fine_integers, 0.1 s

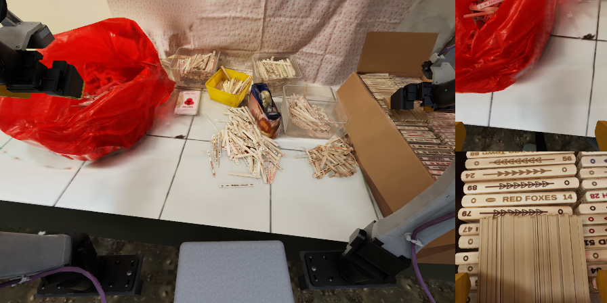R 376 -543 197, 57 -3 -82, -6 -100 -1, 93. L 270 340 301, 46 -2 -89, -2 -100 1, 93. Camera -78 10 548, 63 -4 -78, -3 -100 3
37556,-54272,19691,29818,-983,9436,9261,26998,34049,30147,30336,-316,7375,9300

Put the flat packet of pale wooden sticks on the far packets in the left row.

35917,-53834,25646,29791,-618,10067,9300,26992,34043,30150,30335,-321,7373,9300
